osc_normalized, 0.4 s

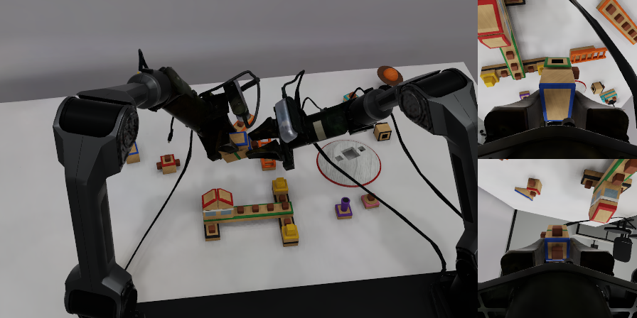R 363 31 159, 9 92 -37, -98 1 -22, 31. L 357 74 186, 18 -53 -83, 98 -1 22, 31. Camera -489 151 1047, 68 -7 -73, -11 -99 0

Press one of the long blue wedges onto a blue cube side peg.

[-0.012, 0.057, 0.147, 0.086, -0.042, 0.037, 1.00, -0.048, -0.007, -0.149, 0.058, 0.090, 0.018, 1.00]
